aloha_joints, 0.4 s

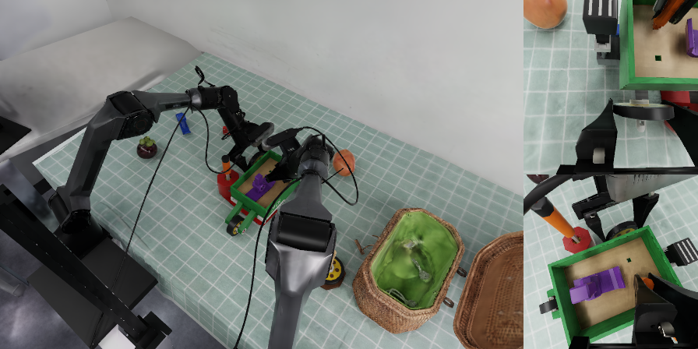R joints 25 120 -95 27 49 -58, 426 -22 98, 19 46 -87, 93 -37 0, 17. L joints -13 131 -103 -34 63 94, 444 85 46, -1 -50 -86, -100 2 -1, 76. Camera -67 -331 826, 49 38 -79, 61 -79 -1
[-0.227, 2.287, -1.804, -0.598, 1.107, 1.633, 0.76, 0.429, 2.095, -1.658, 0.468, 0.856, -1.007, 0.17]

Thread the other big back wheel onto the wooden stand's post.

[-0.227, 2.287, -1.804, -0.598, 1.107, 1.635, 0.68, 0.427, 2.093, -1.652, 0.471, 0.853, -1.014, 0.07]
